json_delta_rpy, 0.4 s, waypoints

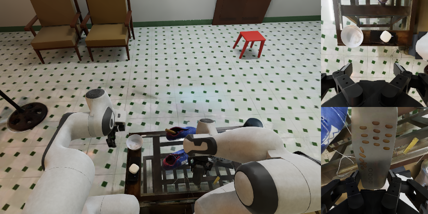R 204 -202 100, -42 7 -91, -34 -94 8, 56. L 332 237 304, 0 0 -100, -100 0 0, 85. Camera -118 11 1061, 65 -2 -76, -6 -100 -2

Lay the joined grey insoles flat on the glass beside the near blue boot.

{"right": {"position": {"x": -4.4, "y": 13.2, "z": 40.8}, "rotation": {"roll": 0.3, "pitch": -0.3, "yaw": 24.3}, "grip": 0.54}}
